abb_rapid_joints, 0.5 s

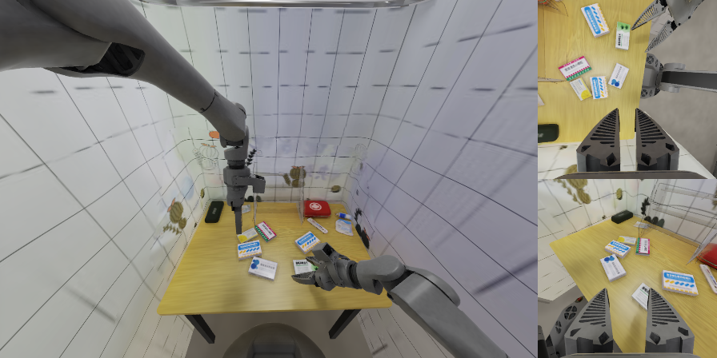R joints -79 -36 -4 -144 4 -62 32, 371 -107 130, 45 46 -77, 72 -69 0, 91. L joints -82 10 151 -95 -86 38 -52, 434 141 304, -22 4 -98, -97 -15 21, 36. Base. Head 0 33. Camera 50 25 769, 84 1 -54, 1 -100 0
T_ROB_R: MoveAbsJ [-79.4,-35.5,-3.6,-144.1,4.3,-62.3,32.2], vmax, fine, tool0;
T_ROB_R: g_MoveTo 90.8;
T_ROB_L: MoveAbsJ [-82.5,9.9,150.9,-95.2,-85.7,37.7,-52.1], vmax, fine, tool0;
T_ROB_L: g_MoveTo 35.9;
Set_base [0.0,0.0,0.0];
Set_head [0.0,32.9];

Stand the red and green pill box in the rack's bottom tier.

T_ROB_R: g_MoveTo 91.7;
T_ROB_L: g_MoveTo 36.3;
Set_base [23.0,8.0,0.0];
